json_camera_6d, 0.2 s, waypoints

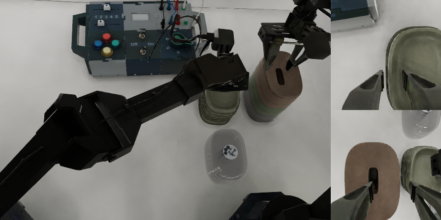R 272 -108 692, -14 70 70, -98 -2 -17, 47. L 117 -66 771, -8 7 99, 99 9 7, 24. Camera 767, 8 -39 -92
{"right": {"position": [0.272, -0.108, 0.692], "rotation": [0.104, 0.718, -0.688, -0.984, -0.024, -0.174], "gripper": 0.047}, "left": {"position": [0.117, -0.066, 0.771], "rotation": [0.084, -0.993, 0.078, 0.994, 0.089, 0.070], "gripper": 0.024}}

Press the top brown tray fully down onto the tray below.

{"right": {"position": [0.271, -0.108, 0.690], "rotation": [0.104, 0.719, -0.687, -0.985, -0.021, -0.170], "gripper": 0.046}, "left": {"position": [0.117, -0.067, 0.771], "rotation": [0.084, -0.993, 0.078, 0.993, 0.090, 0.071], "gripper": 0.024}}
